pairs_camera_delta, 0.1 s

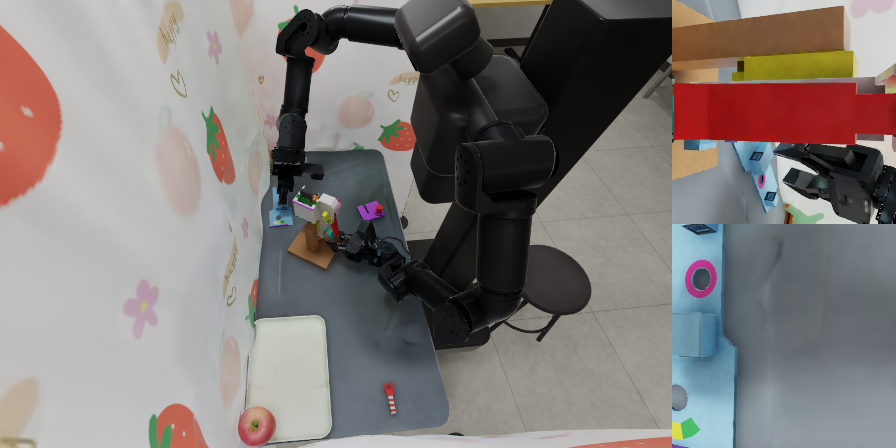R -202 -96 1153, -26 58 77, 16 82 -55, 52. L -14 53 1053, -85 -22 47, 47 -73 50, 25. Camera 956, 0 -56 -83

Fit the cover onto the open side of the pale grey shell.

R: position x=-1 y=+3 z=+4 rotation rx=-0.2 ry=+0.5 rz=+0.7 grip=-1 | L: position x=+0 y=+0 z=+0 rotation rx=+0.1 ry=+0.0 rz=+0.0 grip=-1
